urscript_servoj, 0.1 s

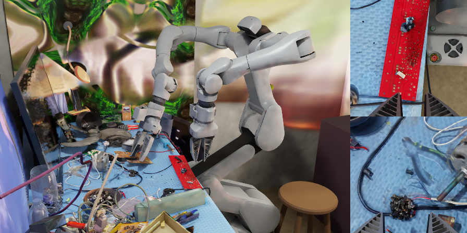R joints 29 -5 -119 -80 150 -19 -47, 591 129 78, 44 16 -89, 36 -93 0, 51. L joints -88 76 173 -118 -27 26 -62, 395 339 131, 1 -17 -98, -100 -4 0, 27. Camera 965 1626 817, -32 -88 -34, -94 34 0
servoj([0.5134, -0.0788, -2.0697, -1.4011, 2.6224, -0.3323, -0.8132]) # right
rq_move(147) # right
servoj([-1.5335, 1.3280, 3.0123, -2.0557, -0.4726, 0.4608, -1.0888]) # left
rq_move(198) # left

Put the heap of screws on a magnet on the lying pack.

servoj([0.5114, -0.0706, -2.0711, -1.3939, 2.6152, -0.3303, -0.7997]) # right
rq_move(142) # right
rq_move(197) # left
